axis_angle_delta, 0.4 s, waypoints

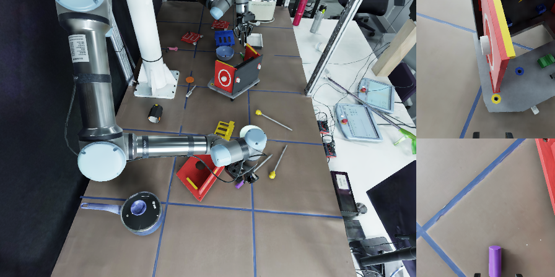R 536 -684 89, -2 -2 -100, -72 69 0, 41. L 544 230 197, 16 -29 -94, -93 -35 -4, 30. Camera 404 -1125 1024, -3 57 -82, 100 7 1

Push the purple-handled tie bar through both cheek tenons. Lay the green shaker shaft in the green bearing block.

right position: 0.1 -0.1 0.0; rotation: -0.25 -0.41 -0.88 0.3; gripper: 4.0
left position: 0.5 2.8 -2.0; rotation: 0.92 0.39 0.02 8.2; gripper: 3.0
